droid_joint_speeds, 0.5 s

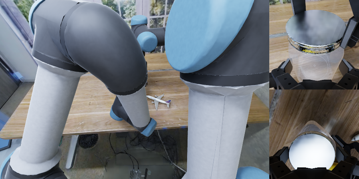R joints -171 -62 89 -117 -90 72, 621 -12 129, 1 0 -100, -89 -46 -1, 85. L joints -224 -51 127 -218 -68 -17, 591 -1 65, 79 -23 -58, -27 -96 1, 85. Camera -2 55 616, 69 -5 -72, -8 -100 -1

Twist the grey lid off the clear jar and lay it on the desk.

[0.00, 0.00, 0.00, 0.00, 0.00, 0.01, 0.29, 0.00, 0.00, 0.00, -0.01, 0.00, 0.00, 0.29]
